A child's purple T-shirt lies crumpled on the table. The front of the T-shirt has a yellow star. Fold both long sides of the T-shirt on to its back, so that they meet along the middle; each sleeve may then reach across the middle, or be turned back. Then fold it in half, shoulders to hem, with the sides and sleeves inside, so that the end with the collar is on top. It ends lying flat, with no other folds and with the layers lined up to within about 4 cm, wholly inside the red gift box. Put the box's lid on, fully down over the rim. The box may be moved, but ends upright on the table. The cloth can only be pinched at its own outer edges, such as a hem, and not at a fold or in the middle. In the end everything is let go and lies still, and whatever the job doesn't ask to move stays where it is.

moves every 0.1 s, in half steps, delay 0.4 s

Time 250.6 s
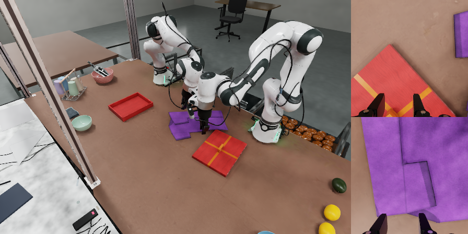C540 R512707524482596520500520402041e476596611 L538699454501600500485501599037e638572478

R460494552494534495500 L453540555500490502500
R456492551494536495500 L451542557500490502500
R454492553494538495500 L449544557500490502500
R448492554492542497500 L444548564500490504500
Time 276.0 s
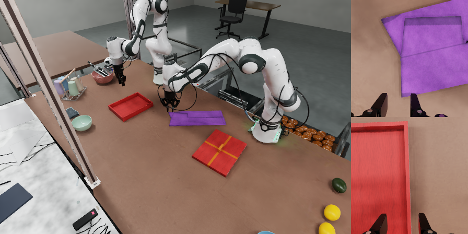C540 R394700589500600500432500574041e461572665 L491715522501600500598499480031e591596482

L504496496
L504498496
R498518500 L501520494
R498538498 L499542490
R498564498 L495572487500498502500
R496584498 L488598485
R494588495 L483602486
R493598491 L481602488498498504500
R491606489 L479596490
R491594487 L479576492495500506500
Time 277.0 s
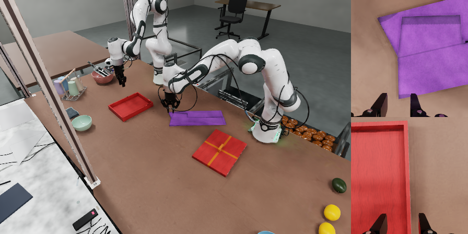C540 R394705590499600499432500574041e459572664 L492720521502600501598498481031e589597481

R493594487 L476560495495500506500
R495586487 L476546497495500507500
R495578487 L476536497493500507500
R498562486 L478530498493500507500
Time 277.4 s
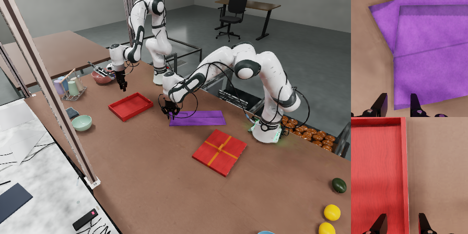C540 R393717590498600499432499573041e454573656 L492733519503600503598497482031e585602480

R498556486 L480524500493500505500
R500548484 L480520500493500505500
R500546482 L480518498493500507500
R500544482 L480518498493498505500
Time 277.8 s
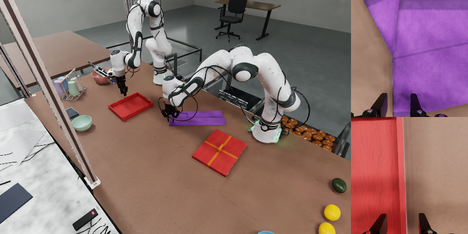C540 R393726590499600500432499574041e449576649 L492737519503600503598497482031e583605480

R500542482 L482518496493498505500
R498534482 L484516500495498506500
R498534482 L488512501
R498534480 L494506501
